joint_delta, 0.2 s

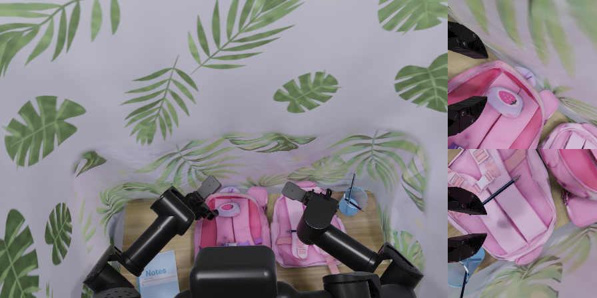R joints -15 -45 44 -115 44 83 67, 379 -339 140, 20 -17 -96, 80 -54 26, 32. L joints -27 23 -47 -102 12 73 -16, 446 52 115, 33 -30 -89, -79 -61 -8, 65. Camera -46 22 1474, 47 -3 -88, -8 -100 -1

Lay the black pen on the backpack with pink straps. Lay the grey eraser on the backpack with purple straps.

R595527341481449468434505 L571485574471503507558501
